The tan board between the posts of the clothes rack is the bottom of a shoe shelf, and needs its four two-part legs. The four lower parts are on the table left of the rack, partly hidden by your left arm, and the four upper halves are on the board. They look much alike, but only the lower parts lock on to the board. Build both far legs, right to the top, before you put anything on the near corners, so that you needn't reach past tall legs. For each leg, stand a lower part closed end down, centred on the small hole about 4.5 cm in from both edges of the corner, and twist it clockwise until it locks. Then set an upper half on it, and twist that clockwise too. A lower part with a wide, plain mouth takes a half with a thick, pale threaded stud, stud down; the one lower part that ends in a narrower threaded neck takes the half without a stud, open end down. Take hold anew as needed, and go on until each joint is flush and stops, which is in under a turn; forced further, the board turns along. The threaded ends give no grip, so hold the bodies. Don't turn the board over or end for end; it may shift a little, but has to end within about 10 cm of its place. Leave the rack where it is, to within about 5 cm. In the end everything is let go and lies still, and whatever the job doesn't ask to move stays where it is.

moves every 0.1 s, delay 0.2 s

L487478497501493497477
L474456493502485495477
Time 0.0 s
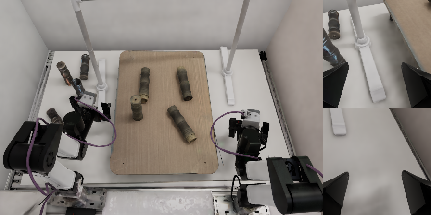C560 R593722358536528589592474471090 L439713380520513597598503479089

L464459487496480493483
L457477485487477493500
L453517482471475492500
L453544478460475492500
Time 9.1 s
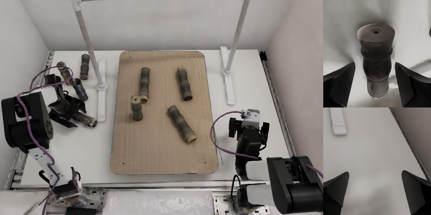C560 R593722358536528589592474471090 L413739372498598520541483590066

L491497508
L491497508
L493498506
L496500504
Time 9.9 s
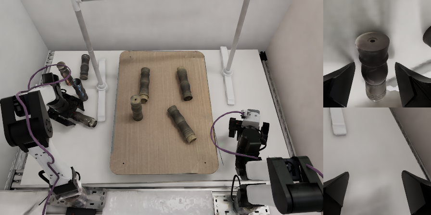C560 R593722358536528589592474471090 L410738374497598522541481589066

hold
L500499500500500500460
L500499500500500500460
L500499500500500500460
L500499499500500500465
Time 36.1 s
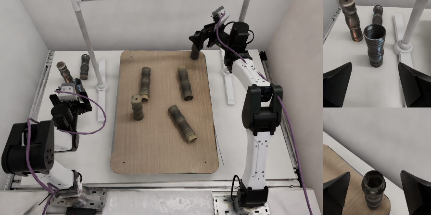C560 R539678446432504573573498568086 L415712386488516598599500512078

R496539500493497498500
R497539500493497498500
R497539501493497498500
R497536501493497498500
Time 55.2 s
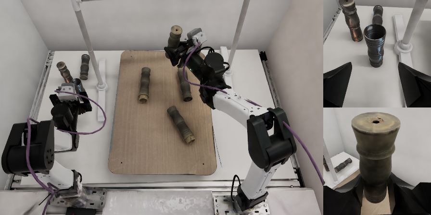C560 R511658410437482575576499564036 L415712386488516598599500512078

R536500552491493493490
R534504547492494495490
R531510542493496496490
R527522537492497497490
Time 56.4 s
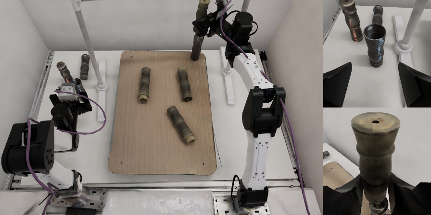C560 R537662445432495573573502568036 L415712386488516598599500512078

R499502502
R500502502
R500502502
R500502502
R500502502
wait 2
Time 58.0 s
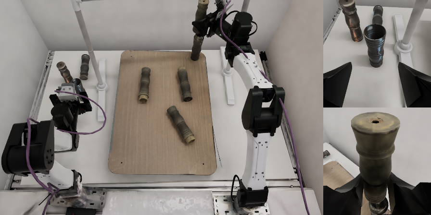C560 R536663445431495572572502569036 L415712386488516598599500512078

R505519495
R501519495
R503511498502502501490
R507505502502506501490
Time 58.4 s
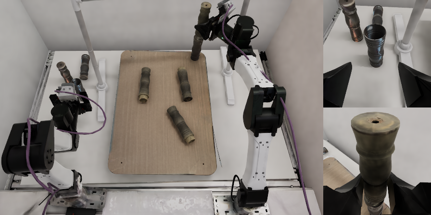C560 R539668445431497573573503569036 L415712386488516598599500512078

R512501505502519501490
R517502507501532501490
R519502505501540500490
R523503504499545500490
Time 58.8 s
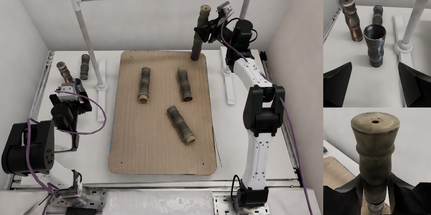C560 R539670445434495575575502566036 L415712386488516598599500512078

R524505502499546499490
R525506500499547498490
R525507497499546497490
R525507494498546497490
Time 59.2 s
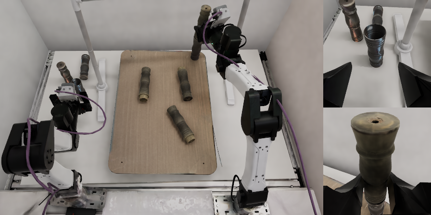C560 R541670446463494593593503537036 L415712386488516598599500512078

R525508491498545497490
R525509490497545498490
R524510490497545498490
R521510491497544498490
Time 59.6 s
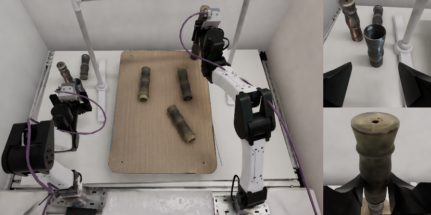C560 R542670445499494600600502501036 L415712386488516598599500512078

R518509489496544497490
R518508487495543497490
R511504491496538497490
R505501495497532498490
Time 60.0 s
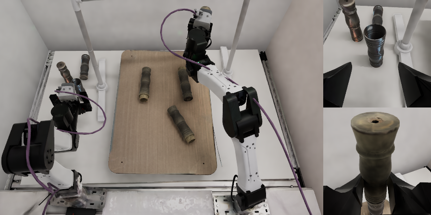C560 R544670445531494595595501469036 L415712386488516598599500512078

R503502495497522498490
R503501494497513499490
R504500492496506498490
R503500493496504498490
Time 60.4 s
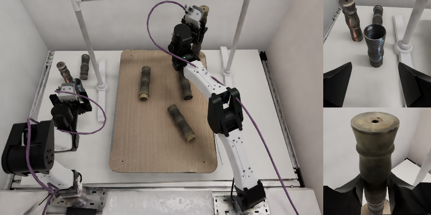C560 R544671446560493580580501440036 L415712386488516598599500512078

R502499494497503498490
R502500494497503498490
R502499494497503498490
R501499495497502498490
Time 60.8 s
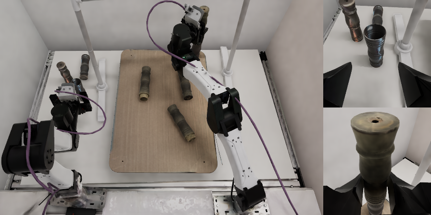C560 R545671445561493579579500438036 L415712386488516598599500512078

R500499496
R499499497
R498498498
R498498498
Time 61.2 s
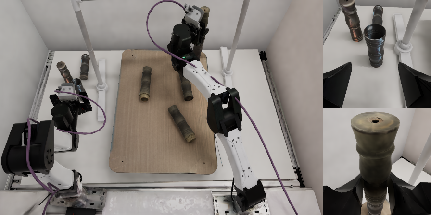C560 R546671445563494577577498436036 L415712386488516598599500512078

R499498498
R498498498
R499498498
R499499498
R499499499
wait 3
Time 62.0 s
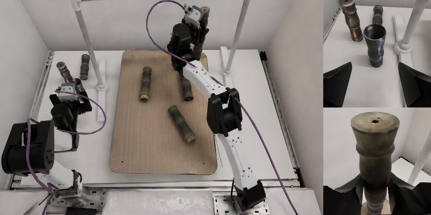C560 R545671444564494577577497436036 L415712386488516598599500512078

hold
R499499500501500500540
R499499500501500500540
R499499500501500500540
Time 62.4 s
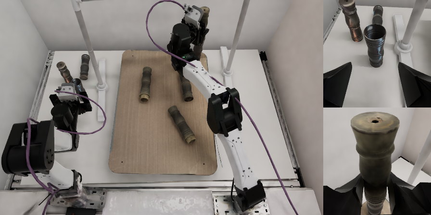C560 R545671444564494577577497436036 L415712386488516598599500512078

R500500502502499502516
R502502504502499502511
R503502504502499502507
R503502504502499502500
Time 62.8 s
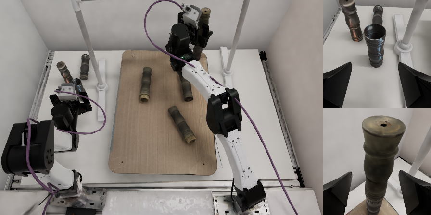C560 R544670443564494577577495436082 L415712386488516598599500512078

R501502503502499502500
R500501503502499502500
R491500507502483503500
R482499511501466503500
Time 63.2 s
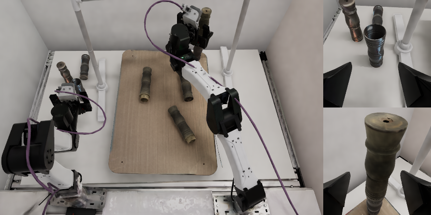C560 R544671443563495577577495436085 L415712386488516598599500512078

R481499508499457503500
R484488507500455505500
R485485504501456505500
R483492503499456504500
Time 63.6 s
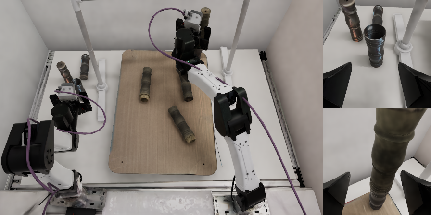C560 R541674444541499591591494459085 L415712386488516598599500512078

R480501500498455502500
R478505499498455501500
R480506496498455500500
R482503494499455500500
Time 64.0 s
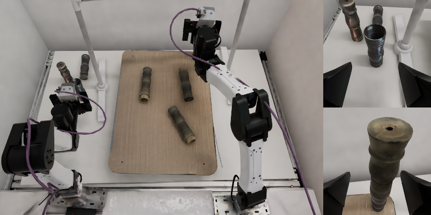C560 R541671444503502600600499497085 L415712386488516598599500512078

R484500492500455500500
R485500490500455500500
R488499492500458500500
R492497496501461500500
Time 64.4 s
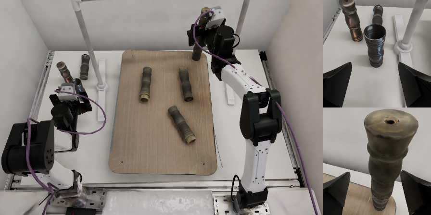C560 R539673443464504593593501536085 L415712386488516598599500512078

R495493504502475500500
R499500508500488500500
R498510507497496499479
R498513508497499499479
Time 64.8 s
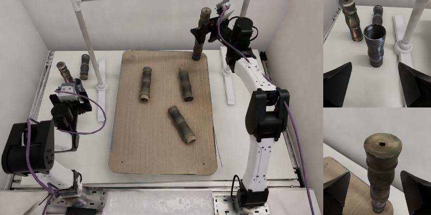C560 R540666442437500578578500563085 L415712386488516598599500512078

R498513509498500499484
R499513509
R499512509
R499512510
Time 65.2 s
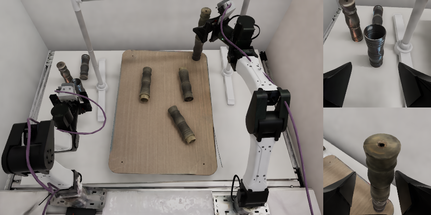C560 R540665441435501576576501565065 L415712386488516598599500512078

R499512509
R500510506
R501506503
hold
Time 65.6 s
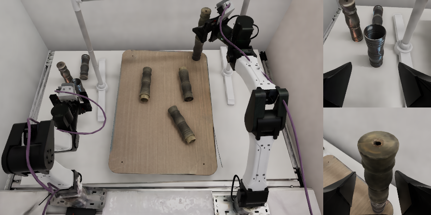C560 R540667443435501576576501565065 L415712386488516598599500512078

R501496500
R501496500
R501496500
R501496500
R500496500
R500496500
R500496500
R500496500
R500496500
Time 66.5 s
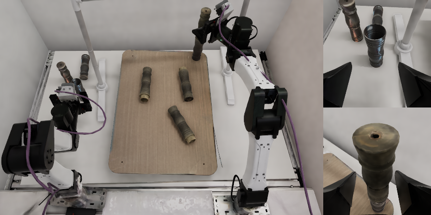C560 R540669444435503576576502565065 L415712386488516598599500512078

R500496500
R500497500
R500497500
R501497500
R500498500
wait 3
R500499499500500500494
R500499499500500500494
R500499500500500500488
R500499500500500500488
R500499500500500500488
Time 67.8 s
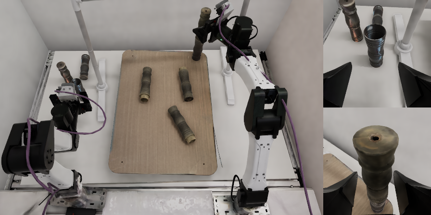C560 R540669444436503576576501564059 L415712386488516598599500512078

R500499500500500500488
R500499499500500500488
R500499499500500500488
R500500499500499500488
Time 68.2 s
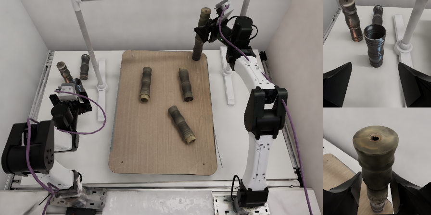C560 R540669444436502576576501564042 L415712386488516598599500512078

R500500499500499500488
R499500499499499501488
R498500498499499501494
R498500498499499501494
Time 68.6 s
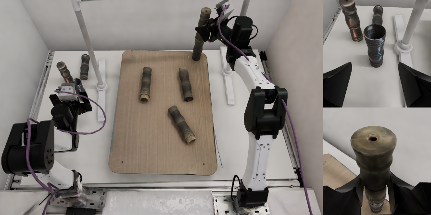C560 R540669444437502577577501563036 L415712386488516598599500512078

R508500503500513501494
R519501508501528501504
R520503507500537501500
R521505505500542500500
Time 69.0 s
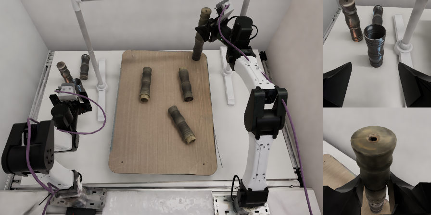C560 R541669444439502579579501561035 L415712386488516598599500512078

R522505504500543500500
R522506502499543500500
R523506499499543500500
R523507497499542500500
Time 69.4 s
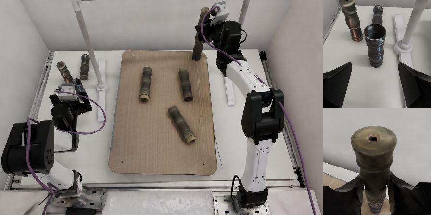C560 R542669445466502594594500534035 L415712386488516598599500512078

R523507495499542500500
R522507494499542500500
R521507494499542500500
R518507495499542500500
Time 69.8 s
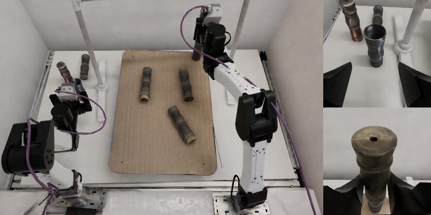C560 R544669444500503600600499500035 L415712386488516598599500512078

R517508494499541499500
R516508492498541499500
R510505495500536500500
R504502499501531500500
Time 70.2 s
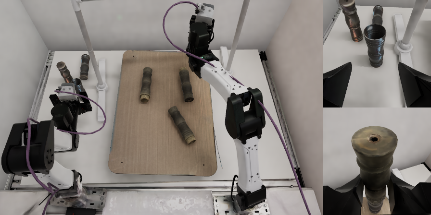C560 R545669444533503594594498467035 L415712386488516598599500512078

R503502498501521500500
R504502496500514500500
R507502492499510500500
R507502492499509500500
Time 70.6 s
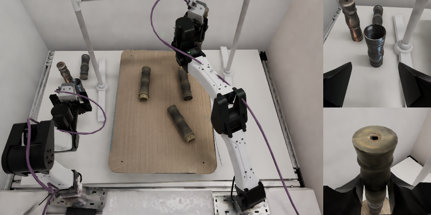C560 R544669446554501584584498446036 L415712386488516598599500512078

R507502493499508500500
R506502493500507500500
R506502494500507500500
R505502495500506500500
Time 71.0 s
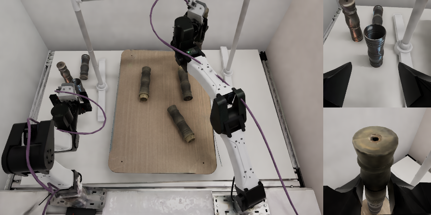C560 R544669445556502583583498444035 L415712386488516598599500512078

R504502496500505499500
R503502497500503499500
R503502498
R501502500
